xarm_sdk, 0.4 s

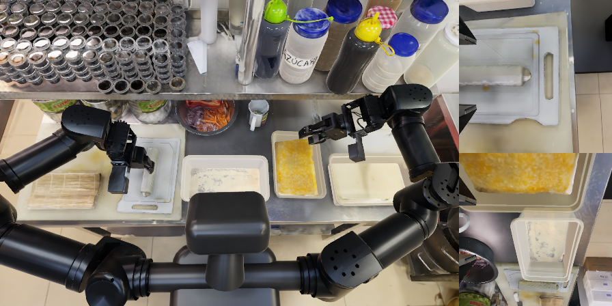R 422 -273 226, 0 70 -71, 0 71 70, 54. L 336 280 168, -1 0 -100, 6 100 0, 67. Camera -16 3 1067, 41 -2 -91, -1 -100 2
right.set_servo_cartesian([422.3, -272.5, 226.0, 135.3, 0.1, -179.8])
right.set_gripper_position(430)
left.set_servo_cartesian([336.3, 280.2, 167.6, -179.9, -0.4, 176.7])
left.set_gripper_position(532)

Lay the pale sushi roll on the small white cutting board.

finish()
